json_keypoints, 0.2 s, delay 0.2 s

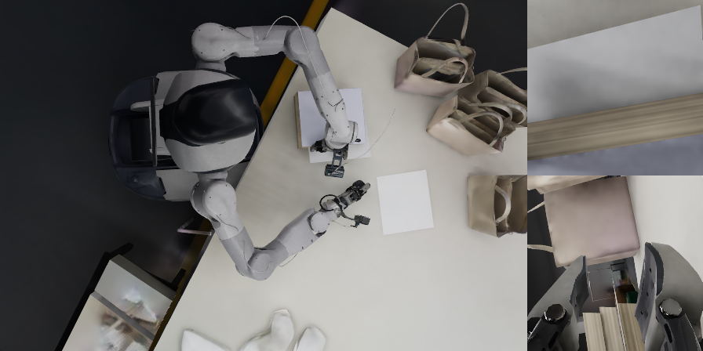R 570 -215 94, 83 53 -17, -20 0 -98, 30. L 418 -88 124, -3 -26 -97, -99 12 0, 126. Camera 109 -174 2016, 3 0 -100, 100 -1 3
{"right": {"points": [469.8, -278.6, 114.4, 574.8, -215.4, 118.3, 564.7, -215.5, 69.0]}, "left": {"points": [421.9, -56.7, 239.6, 345.7, -79.0, 123.7, 490.9, -96.2, 123.8]}}

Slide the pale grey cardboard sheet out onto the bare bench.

{"right": {"points": [394.0, -262.0, 97.2, 468.3, -167.2, 119.9, 467.0, -167.3, 70.3]}, "left": {"points": [422.1, -56.8, 239.8, 345.8, -79.1, 123.9, 491.0, -96.3, 123.9]}}
